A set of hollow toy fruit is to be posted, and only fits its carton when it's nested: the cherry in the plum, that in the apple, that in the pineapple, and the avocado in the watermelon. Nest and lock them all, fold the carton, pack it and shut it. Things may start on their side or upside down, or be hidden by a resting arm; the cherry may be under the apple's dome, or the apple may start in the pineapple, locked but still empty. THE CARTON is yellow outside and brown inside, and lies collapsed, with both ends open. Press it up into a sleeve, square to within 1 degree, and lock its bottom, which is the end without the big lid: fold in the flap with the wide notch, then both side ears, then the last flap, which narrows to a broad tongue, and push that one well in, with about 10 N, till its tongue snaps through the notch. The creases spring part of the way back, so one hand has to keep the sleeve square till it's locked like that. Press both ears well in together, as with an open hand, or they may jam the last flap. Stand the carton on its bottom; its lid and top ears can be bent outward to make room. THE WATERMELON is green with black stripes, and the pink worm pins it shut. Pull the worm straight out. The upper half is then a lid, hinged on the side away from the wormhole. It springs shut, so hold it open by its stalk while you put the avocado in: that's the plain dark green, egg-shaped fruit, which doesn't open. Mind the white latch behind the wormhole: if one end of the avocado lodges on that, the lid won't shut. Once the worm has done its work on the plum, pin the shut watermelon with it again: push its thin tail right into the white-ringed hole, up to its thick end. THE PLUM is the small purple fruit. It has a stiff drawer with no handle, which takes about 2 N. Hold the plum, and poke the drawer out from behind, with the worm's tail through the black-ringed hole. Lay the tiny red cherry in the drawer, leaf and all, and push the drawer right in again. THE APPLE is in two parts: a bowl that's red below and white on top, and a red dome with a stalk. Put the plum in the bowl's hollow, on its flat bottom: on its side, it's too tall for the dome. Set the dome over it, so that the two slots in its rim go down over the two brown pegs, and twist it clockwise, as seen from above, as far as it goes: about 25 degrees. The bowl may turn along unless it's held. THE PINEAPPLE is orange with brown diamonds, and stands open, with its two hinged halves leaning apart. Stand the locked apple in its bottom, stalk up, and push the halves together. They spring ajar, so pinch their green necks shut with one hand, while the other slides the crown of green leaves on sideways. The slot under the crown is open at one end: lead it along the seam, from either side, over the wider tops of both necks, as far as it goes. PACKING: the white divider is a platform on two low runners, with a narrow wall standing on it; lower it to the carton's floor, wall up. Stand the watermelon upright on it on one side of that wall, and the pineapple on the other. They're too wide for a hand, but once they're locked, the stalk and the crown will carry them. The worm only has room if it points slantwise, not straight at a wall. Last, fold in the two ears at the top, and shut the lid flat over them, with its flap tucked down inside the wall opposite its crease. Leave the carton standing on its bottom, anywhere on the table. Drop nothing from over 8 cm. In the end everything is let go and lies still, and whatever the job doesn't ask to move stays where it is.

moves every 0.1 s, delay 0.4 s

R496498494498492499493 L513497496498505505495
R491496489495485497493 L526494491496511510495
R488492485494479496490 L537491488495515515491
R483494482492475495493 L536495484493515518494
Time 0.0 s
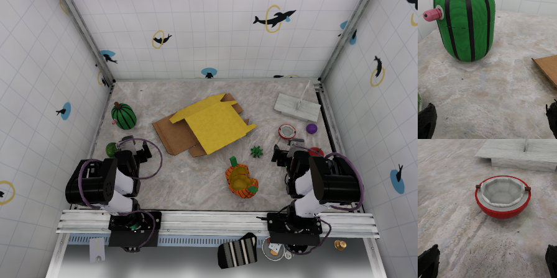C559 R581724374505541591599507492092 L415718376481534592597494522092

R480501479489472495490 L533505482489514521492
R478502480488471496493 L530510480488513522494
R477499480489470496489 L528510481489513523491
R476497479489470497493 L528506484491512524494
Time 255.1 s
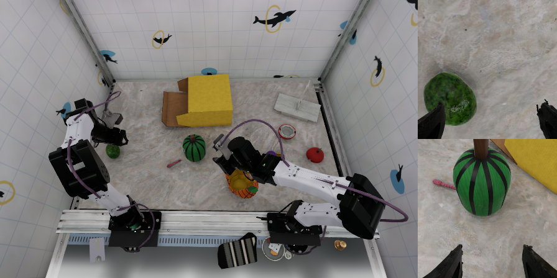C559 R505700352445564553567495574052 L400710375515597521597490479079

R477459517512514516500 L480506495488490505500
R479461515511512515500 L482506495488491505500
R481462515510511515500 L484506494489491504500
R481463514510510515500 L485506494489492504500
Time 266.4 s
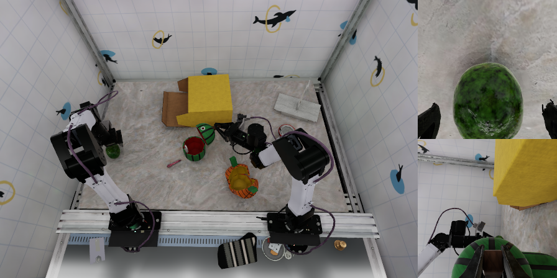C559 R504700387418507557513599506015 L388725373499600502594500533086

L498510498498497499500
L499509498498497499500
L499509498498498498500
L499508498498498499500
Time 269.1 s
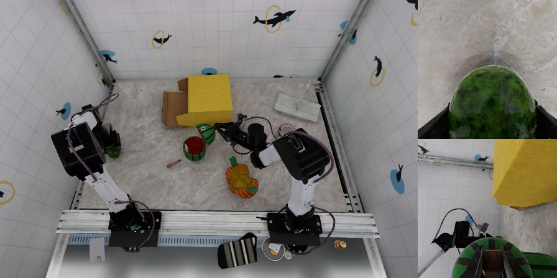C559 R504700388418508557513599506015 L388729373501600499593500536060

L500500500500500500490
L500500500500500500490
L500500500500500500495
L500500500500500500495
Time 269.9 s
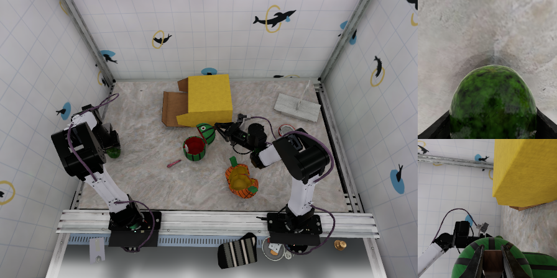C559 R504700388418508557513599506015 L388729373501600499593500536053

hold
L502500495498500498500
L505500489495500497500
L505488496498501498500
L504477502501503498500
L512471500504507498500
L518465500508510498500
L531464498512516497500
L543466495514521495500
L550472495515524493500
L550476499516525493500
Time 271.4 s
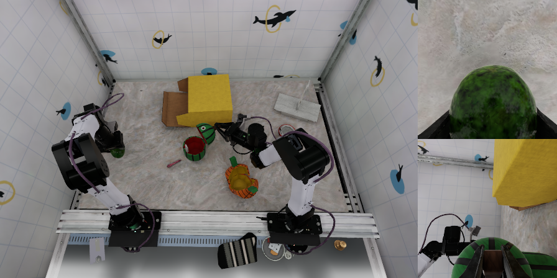C559 R504700388418508557513599506015 L399719368505600507598494520053

L549474505521527492500
L549474505521527492500
L550474504521527492500
L551474503521526492500
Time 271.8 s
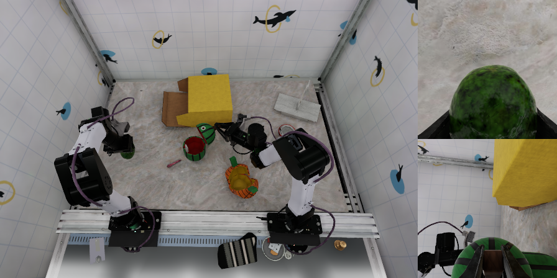C559 R504700388418508557513599506015 L412715366513598518599487497053

L551473503521526492500
L550473503521526492500
L550472502521526492500
L551472501521526491500
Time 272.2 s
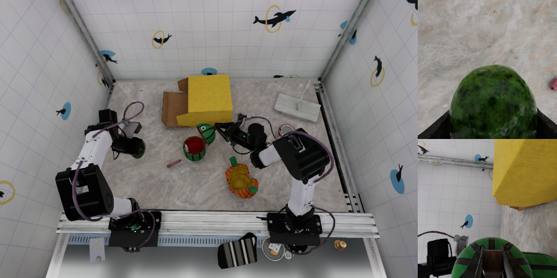C559 R504700388418508557513599506015 L424711365523593527595484473053

L551472501522526491500
L551471500522526491500
L538475502518520492500
L535475502517519492500
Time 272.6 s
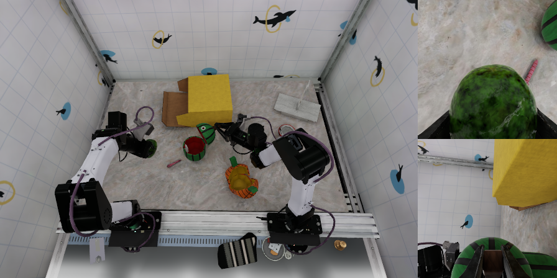C559 R504700388418508557513599506015 L436707364533589532587484454053

L533476502517518492500
L534476500517518493500
L528477500515515493500
L525477501514514493500
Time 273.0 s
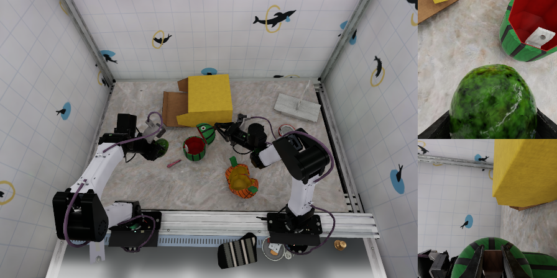C559 R504700388418508557513599506015 L449704362545582535574487434053

L523478501514513494500
L524479500513513494500
L523479499513512494500
L521479500512511494500
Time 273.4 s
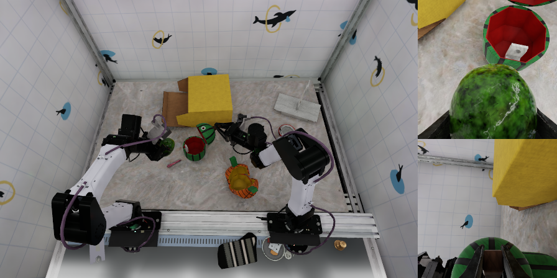C559 R504700388418508557513599506015 L455702362552578535566490425053

L520479499512511494500
L520479499512511494500
L519479499512511494500
L516480499511509494500
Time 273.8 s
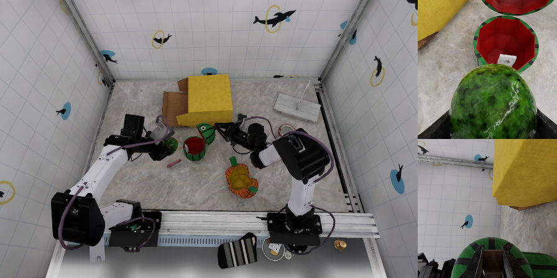C559 R504700388418508557513599506015 L459700362556575535560492421053

L514481500510508494500
L512482500509507495500
L512482500509507495500
L511483499509507495500
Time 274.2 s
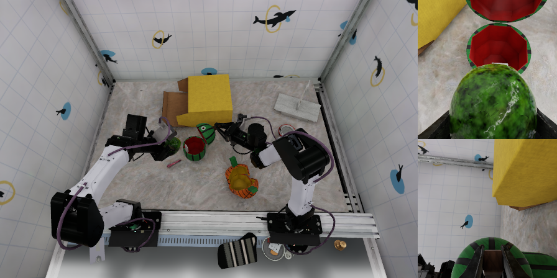C559 R504700388418508557513599506015 L462700362558574535557494418053

L511483499509507495500
L510485499507506496500
L507490500505504497500
L503495501502502499500
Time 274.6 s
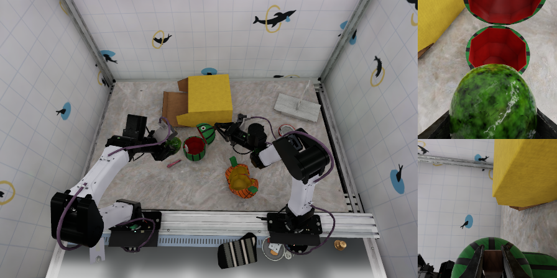C559 R504700388418508557513599506015 L462699362559573535556494417053

L501497501
hold
hold
L509499512502497499500
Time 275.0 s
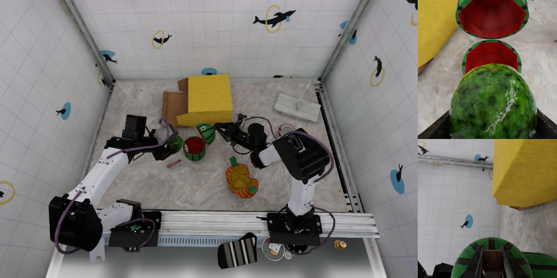C559 R504700388418508557513599506015 L465695361564568536551498414053

L519500522504495499500
L527504527503495499500
L527511529501493500500
L525513529500493501500
L525511528501494501500
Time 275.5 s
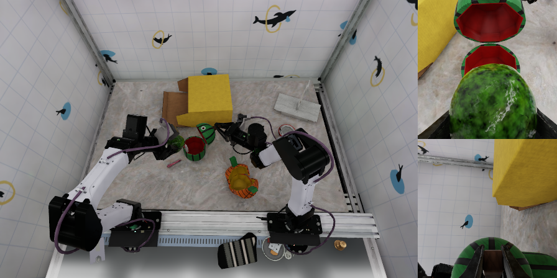C559 R504700388418508557513599506015 L467695362565567536549499413053

L520511526502494501500
L516511525503494500500
L508516521502493501500
L504520518502493501500
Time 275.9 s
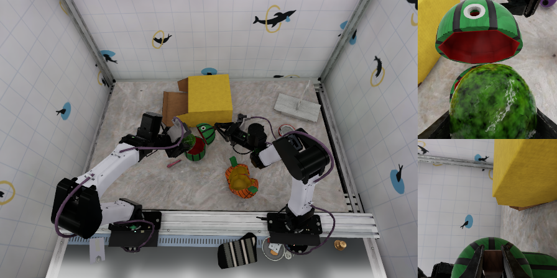C559 R504700388418508557513599506015 L478699365567566534547498412053

L500525513500493502500
L498529509499494503500
L496528508498494503500
L496525508499494502500
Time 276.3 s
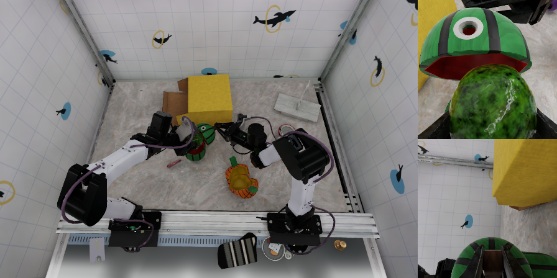C559 R504700388418508557513599506015 L484702369568565534546499411054

L494526506498494503500
L493528503497494504500
L493523503497494504500
L494518504497494503500
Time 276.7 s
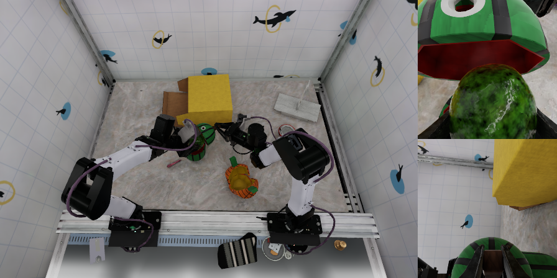C559 R504700388418508557513599506015 L485708370568565535546500411054

L494513505498495503500
L494512505498495503500
L494513504497495503500
L494513504497495503500
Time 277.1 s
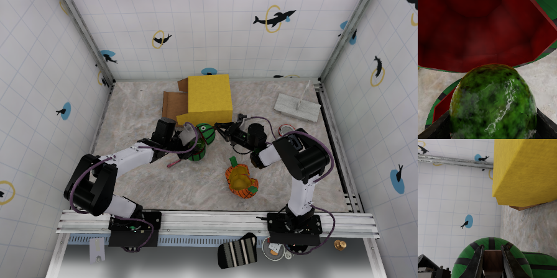C559 R504700388418508557513599506015 L485712370567565535547499412054

L494511504498495503500
L495507503499496502500
L497503502
hold
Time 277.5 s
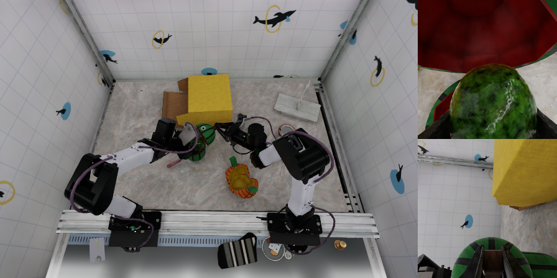C559 R504700388418508557513599506015 L485712370567565535547499412054

hold
hold
L500501499499501500514
L500500499499501500513
